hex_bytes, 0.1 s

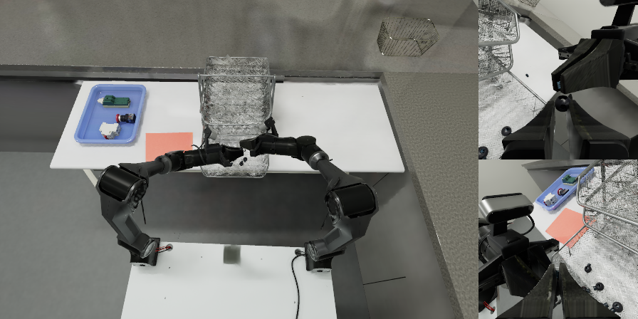R 18 773 486, -88 36 30, 46 51 73, 2. L 4 799 467, 94 20 27, 33 -56 -76, 14. Camera 978, 0 88 48, 100 0 0

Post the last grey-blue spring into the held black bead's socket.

8008008008008067FBFFF800800800800800800FFF
